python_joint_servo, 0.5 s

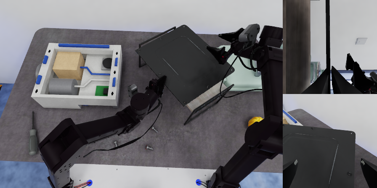R joints -15 109 107 -36 -57 -34, 507 -291 307, 62 70 -35, 74 -67 -3, 88. L joints -49 109 62 49 -15 -91, 390 -95 223, 82 -57 1, 0 1 100, 3. Camera -6 6 861, 45 -1 -89, 0 -100 1
right.servo_j([-0.259, 1.900, 1.864, -0.634, -0.997, -0.592])
right.gripper.move(0.088)
left.servo_j([-0.862, 1.906, 1.084, 0.847, -0.265, -1.582])
left.gripper.move(0.003)

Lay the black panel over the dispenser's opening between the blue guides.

right.servo_j([-0.259, 1.900, 1.864, -0.634, -0.997, -0.591])
left.servo_j([-0.859, 1.825, 1.044, 0.809, -0.309, -1.583])
left.gripper.move(0.000)
